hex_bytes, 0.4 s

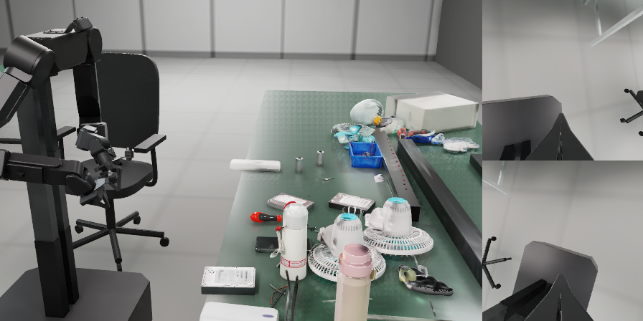R -447 739 1588, 44 82 35, 13 33 -93, 0. L -439 733 1727, 42 82 -40, -22 -34 -92, 0. Base. Camera 828, 0 34 94, 100 0 0

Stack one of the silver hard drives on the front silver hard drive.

80A7FE7FF8018087FCFFF8167ED80280681F803FFF8527BB7FF
